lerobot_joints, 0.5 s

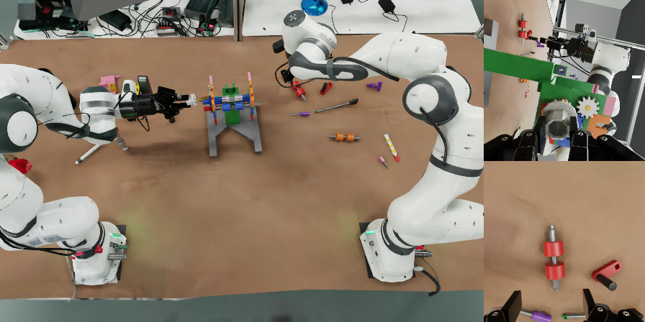R joints -5 45 43 -87 -47 112 29, 637 -242 131, 11 -21 -97, 38 -89 24, 72. L joints 13 10 -24 -143 -100 102 51, 447 197 253, 12 -99 -2, 21 1 98, 27. Camera -177 3 1172, 39 0 -92, -1 -100 0
{"right_j1.pos": -4.6, "right_j2.pos": 44.7, "right_j3.pos": 43.0, "right_j4.pos": -86.7, "right_j5.pos": -46.9, "right_j6.pos": 111.6, "right_j7.pos": 29.4, "right_grip.pos": 85, "left_j1.pos": 13.0, "left_j2.pos": 10.5, "left_j3.pos": -24.1, "left_j4.pos": -142.7, "left_j5.pos": -100.5, "left_j6.pos": 101.6, "left_j7.pos": 51.4, "left_grip.pos": 32}

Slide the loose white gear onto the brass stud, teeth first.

{"right_j1.pos": -3.4, "right_j2.pos": 47.1, "right_j3.pos": 41.1, "right_j4.pos": -86.7, "right_j5.pos": -49.1, "right_j6.pos": 113.8, "right_j7.pos": 29.4, "right_grip.pos": 85, "left_j1.pos": 13.0, "left_j2.pos": 10.5, "left_j3.pos": -24.1, "left_j4.pos": -142.7, "left_j5.pos": -100.5, "left_j6.pos": 101.6, "left_j7.pos": 51.4, "left_grip.pos": 0}
